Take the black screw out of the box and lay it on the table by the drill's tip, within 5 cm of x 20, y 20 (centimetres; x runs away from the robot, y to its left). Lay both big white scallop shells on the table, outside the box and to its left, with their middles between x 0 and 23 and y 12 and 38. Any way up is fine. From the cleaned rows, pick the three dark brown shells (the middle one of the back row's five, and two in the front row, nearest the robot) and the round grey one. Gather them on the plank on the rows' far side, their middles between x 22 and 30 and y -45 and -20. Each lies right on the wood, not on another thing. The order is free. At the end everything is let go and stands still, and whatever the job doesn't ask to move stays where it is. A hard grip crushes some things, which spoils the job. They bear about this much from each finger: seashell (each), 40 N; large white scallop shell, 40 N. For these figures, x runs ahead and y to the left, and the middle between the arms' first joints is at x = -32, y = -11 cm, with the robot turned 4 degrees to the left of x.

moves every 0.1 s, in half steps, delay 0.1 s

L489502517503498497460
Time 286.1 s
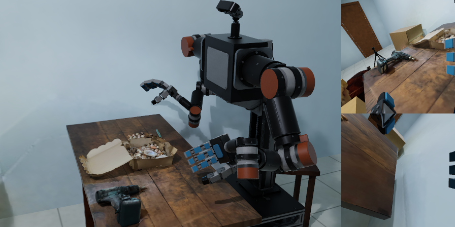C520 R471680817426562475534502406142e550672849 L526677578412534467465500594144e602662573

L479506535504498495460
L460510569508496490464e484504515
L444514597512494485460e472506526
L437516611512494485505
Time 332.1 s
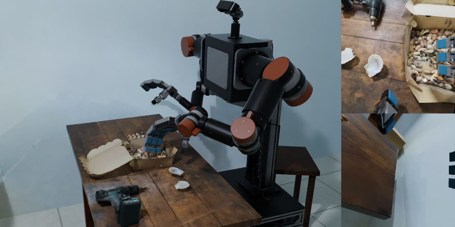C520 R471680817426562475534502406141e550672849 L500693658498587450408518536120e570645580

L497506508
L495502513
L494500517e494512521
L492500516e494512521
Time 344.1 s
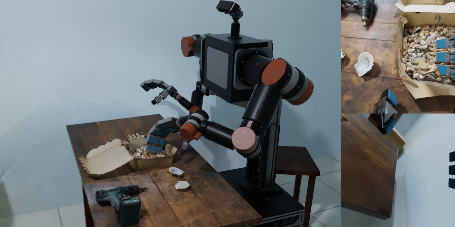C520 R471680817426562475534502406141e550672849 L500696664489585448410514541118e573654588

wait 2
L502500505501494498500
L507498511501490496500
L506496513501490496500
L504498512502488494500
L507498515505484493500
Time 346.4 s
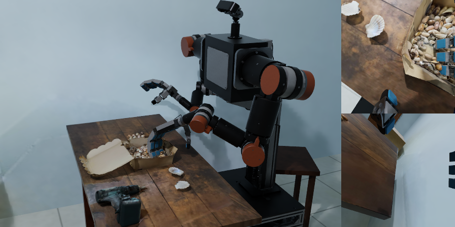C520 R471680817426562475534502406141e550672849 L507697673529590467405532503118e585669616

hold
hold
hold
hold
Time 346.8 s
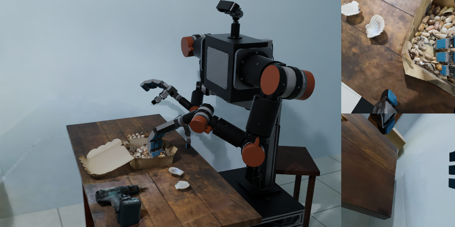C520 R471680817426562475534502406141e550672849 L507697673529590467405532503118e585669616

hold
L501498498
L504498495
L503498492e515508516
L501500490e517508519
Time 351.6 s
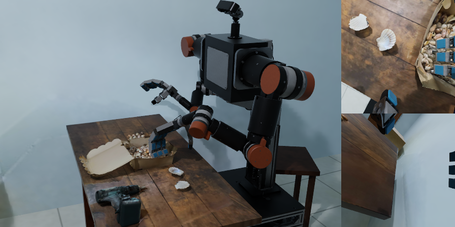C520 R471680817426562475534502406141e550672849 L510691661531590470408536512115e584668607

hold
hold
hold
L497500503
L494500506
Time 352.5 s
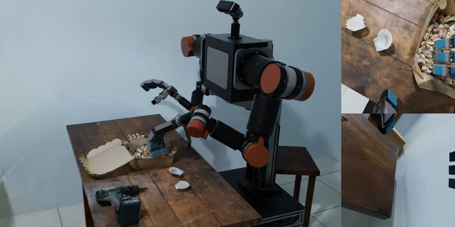C520 R471680817426562475534502406141e550672849 L508692662531590470408536512114e582667607

hold
hold
L497500503
L494500506
L493500508
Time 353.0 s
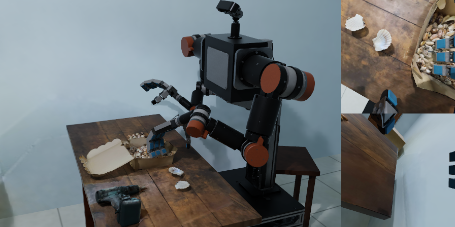C520 R471680817426562475534502406141e550672849 L507692663531590469408536512114e581667608

L490500509
L491500507
L491500507
L494498504
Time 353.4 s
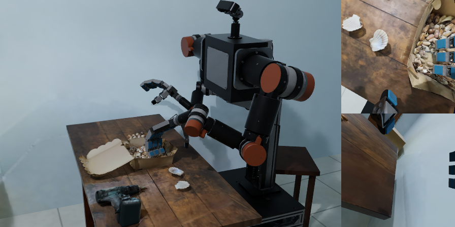C520 R471680817426562475534502406141e550672849 L505691664531590469408536512115e580666610

L497496501
L497492501
L497486501
L497478503
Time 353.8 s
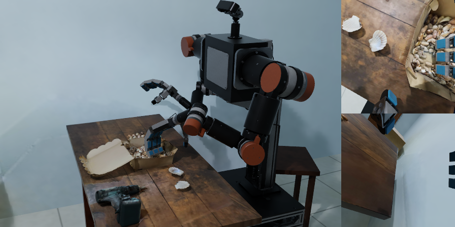C520 R471680817426562475534502406141e550672849 L504690665531590469408536513117e578665610

L492474504
L493484502
L497496501
hold
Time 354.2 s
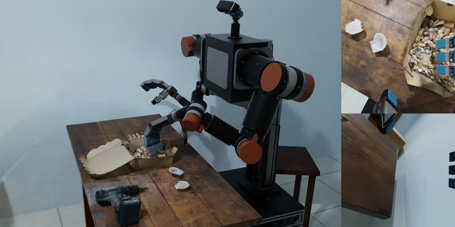C520 R471680817426562475534502406141e550672849 L503687666531590469408536513118e576664611

hold
hold
L490502503507498509460
L483506507514496515460
L481510506517494517460
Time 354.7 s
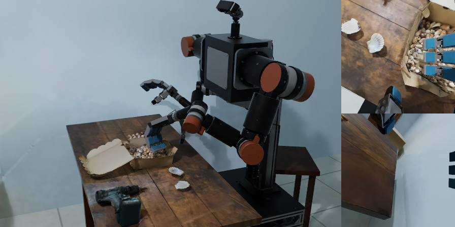C520 R471680817426562475534502406141e550672849 L502687666527593473406531513073e579666611

L478506507520492522460
L478504507522488523492
L477502511524488523487
L476504513524482523494
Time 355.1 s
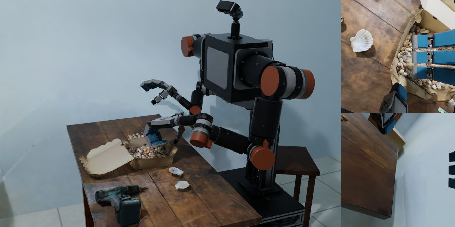C520 R471680817426562475534502406141e550672849 L496687668511599489401512510018e590671611

L479508518524478523500
L479512518518472521500
L479520516514466515500
L481510523506464513500
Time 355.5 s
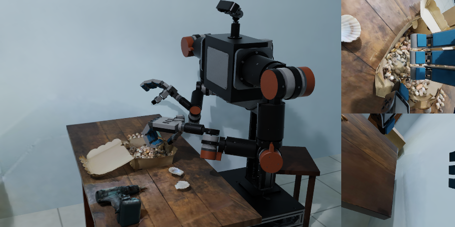C520 R471680817426562475534502406141e550672849 L490688670492600503401492490015e601674615

L485506529500464511500e489494502
L480490527499464510500e498498554
L477484524495464507500
L477500522505462493500
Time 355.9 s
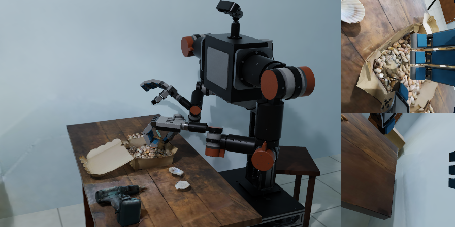C520 R471680817426562475534502406141e550672849 L485688675484599499409485462015e602673623

L476516515504464482500
L484532509507468475500
L490542509506472470500
L501542509502476471500
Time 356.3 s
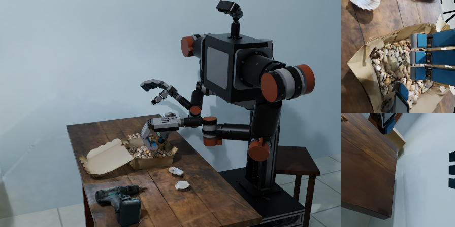C520 R471680817426562475534502406141e550672849 L481695677502600499422501437015e599668646

L507534511501482475500
L502516507500492487500
L497498503e481498487
hold
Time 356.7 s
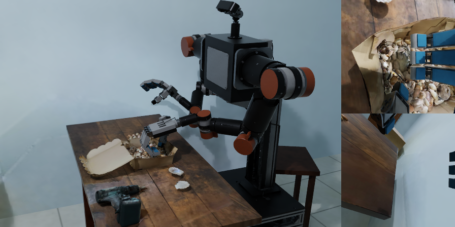C520 R471680817426562475534502406141e550672849 L482699678514599500428510431015e590665647

hold
hold
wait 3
L501510498
L501520498498498499500
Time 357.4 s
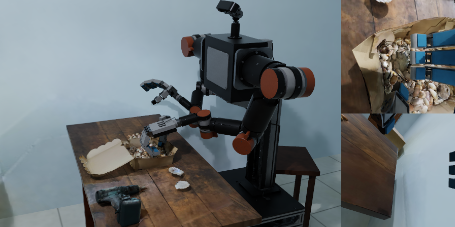C520 R471680817426562475534502406141e550672849 L482700678513599500428510431015e589665646

L501526498
L500528500
L501526498e483500481
L501522498e481498481
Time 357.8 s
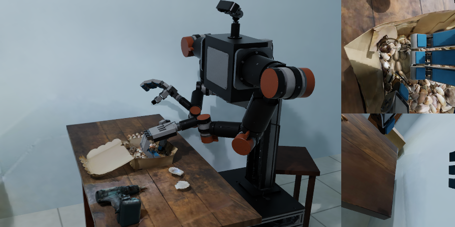C520 R471680817426562475534502406141e550672849 L482706678514599500429510430015e588665644

L498514499
L498512499
L500508500
L500504500
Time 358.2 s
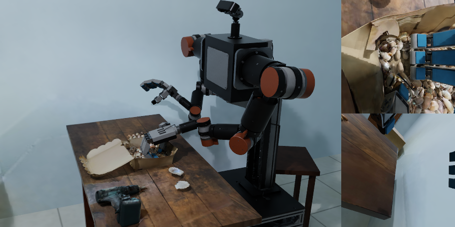C520 R471680817426562475534502406141e550672849 L482708678514599500429510430015e586665642

Le489498494
Le489498494
hold
hold
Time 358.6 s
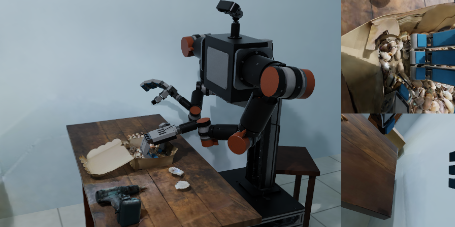C520 R471680817426562475534502406141e550672849 L482709678514599500429509430015e586665641

hold
hold
hold
hold
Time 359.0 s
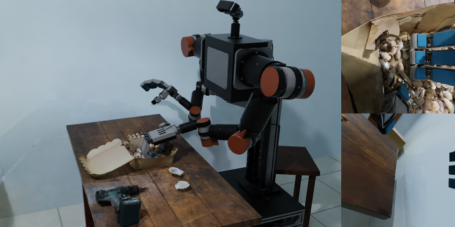C520 R471680817426562475534502406141e550672849 L482709678514599500429510430015e586665641

hold
L500502500499500497493
L501504498499500497493
L500504500
L500508500
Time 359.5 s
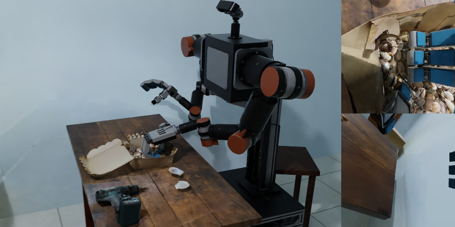C520 R471680817426562475534502406141e550672849 L482709678515599499429510430007e585665641

L499506497
L499506497
L500504500e491498490
Le491498490
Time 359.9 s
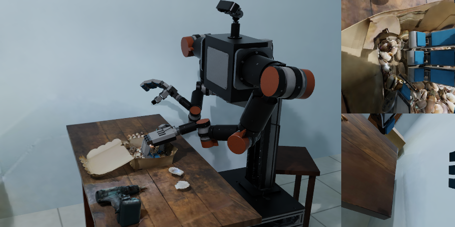C520 R471680817426562475534502406141e550672849 L482710678515599500429510430007e585665641

hold
hold
hold
L500500500500500500495
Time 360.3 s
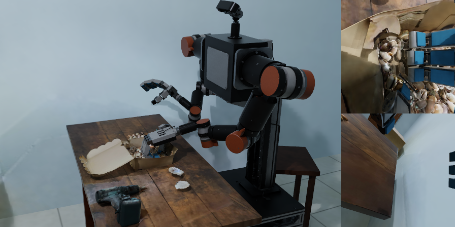C520 R471680817426562475534502406141e550672849 L482710678515599499429510430007e584664640

L500500500500500500495
hold
hold
hold
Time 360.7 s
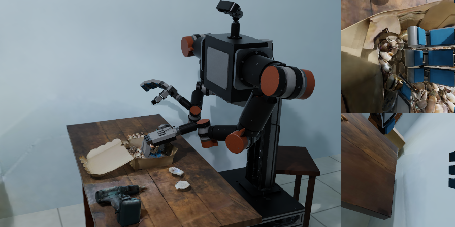C520 R471680817426562475534502406141e550672849 L482710678515599499429510430000e584664640

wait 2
L500496500
L500490500
L500468500
L500450500
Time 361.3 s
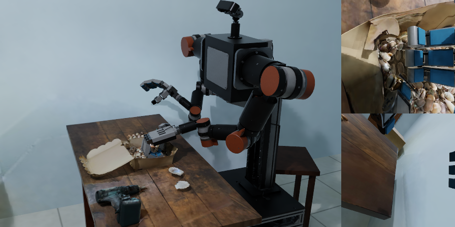C520 R471680817426562475534502406141e550672849 L482708677515599499429510430000e584664640

L500454500
L500462500
L500480500
Le492498493
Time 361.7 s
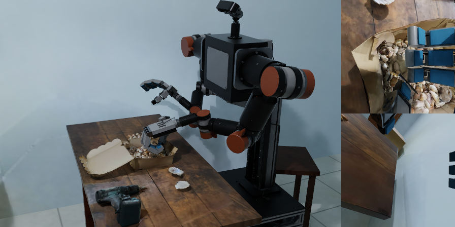C520 R471680817426562475534502406141e550672849 L482699677515599499429510431000e585664642

Le493498491
hold
hold
hold
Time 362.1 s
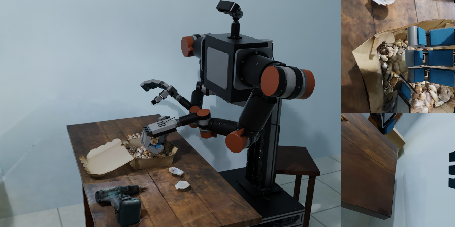C520 R471680817426562475534502406141e550672849 L482699677515599499429510430000e584664641

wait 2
L500486500
L500470500
L501458475502488501500
L499452451501478503500
L497472414501464503500e486496491
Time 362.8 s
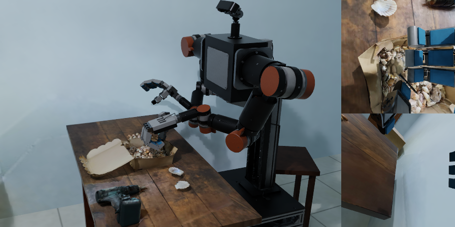C520 R471680817426562475534502406141e550672849 L482691672514599500435509425000e583664642

L496490382502452501500e482496485
L493496366499448502500
L494502362501444503500
L496502363499444502500
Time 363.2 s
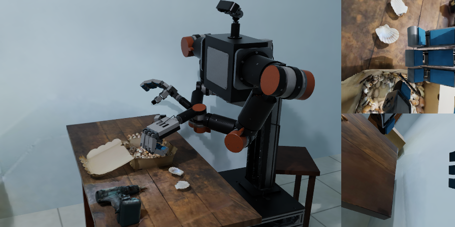C520 R471680817426562475534502406141e550672849 L481690644511599507469510405000e579662640

L494502362499446502500
L494508375501450503500
L496514388502454501500
L498536427500472500500
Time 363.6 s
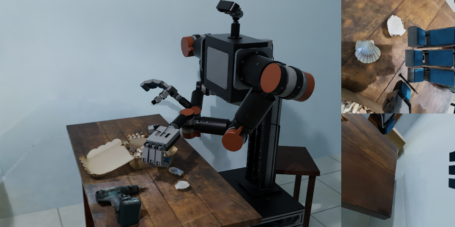C520 R471680817426562475534502406141e550672849 L480692619507599510503510401000e573659639

L498556463498486499500e480490480
L502568484499494497500e485492484
L498566495
L500556500
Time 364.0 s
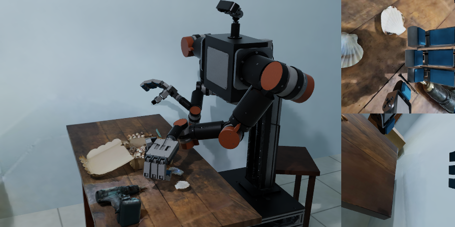C520 R471680817426562475534502406141e550672849 L479706612505599511513510401000e568656636

L503540499
L502522501
L500510500
hold
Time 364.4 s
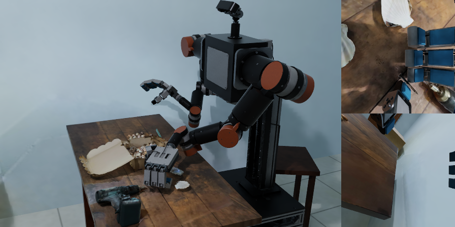C520 R471680817426562475534502406141e550672849 L480711612506599511513510401000e567655637

hold
hold
hold
L500500500500500500516
L500498500500500500516
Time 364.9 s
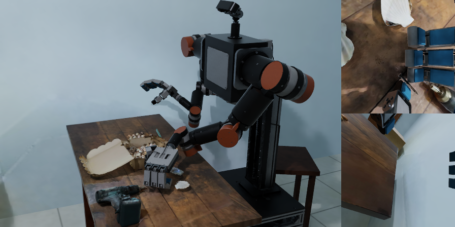C520 R471680817426562475534502406141e550672849 L480712612506599511513510401006e567655637

L500498500500500500508
hold
hold
hold
R495504479505490498460 L500496500
